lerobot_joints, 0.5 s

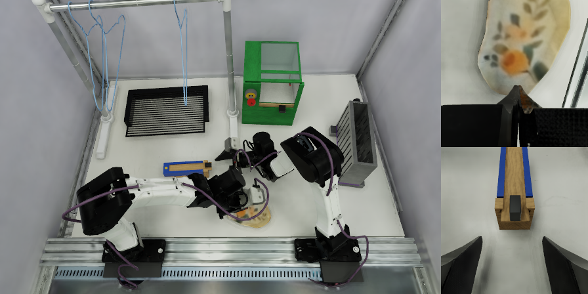R joints 33 122 44 58 -58 -17, 284 37 37, -3 99 -17, 100 3 -1, 72. L joints -66 93 50 -18 7 13, 124 -15 42, 6 -50 -86, -99 -14 1, 0. Camera -174 -13 980, 50 4 -87, 0 -100 -4
{"right_j1.pos": 32.5, "right_j2.pos": 121.8, "right_j3.pos": 44.0, "right_j4.pos": 58.0, "right_j5.pos": -58.0, "right_j6.pos": -16.7, "right_grip.pos": 82, "left_j1.pos": -66.2, "left_j2.pos": 92.6, "left_j3.pos": 49.7, "left_j4.pos": -18.4, "left_j5.pos": 7.3, "left_j6.pos": 13.2, "left_grip.pos": 0}

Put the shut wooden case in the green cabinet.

{"right_j1.pos": 32.5, "right_j2.pos": 121.8, "right_j3.pos": 44.0, "right_j4.pos": 58.0, "right_j5.pos": -58.0, "right_j6.pos": -16.7, "right_grip.pos": 82, "left_j1.pos": -65.7, "left_j2.pos": 95.5, "left_j3.pos": 46.2, "left_j4.pos": -10.7, "left_j5.pos": 7.6, "left_j6.pos": 13.6, "left_grip.pos": 0}
